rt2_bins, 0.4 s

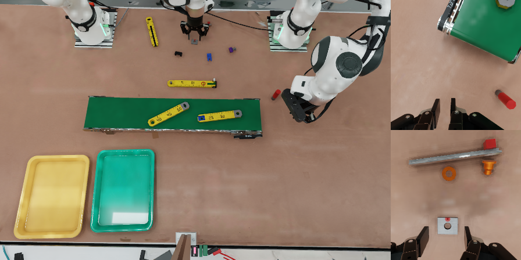R 23 17 33, 0 0 -100, 12 99 0, 55. L 499 428 162, 0 0 -100, -91 -41 1, 20. Camera 865 19 1036, -32 1 -95, -1 100 1

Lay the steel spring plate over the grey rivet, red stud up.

0 128 128 121 128 128 128 98 128 128 128 128 128 128 198
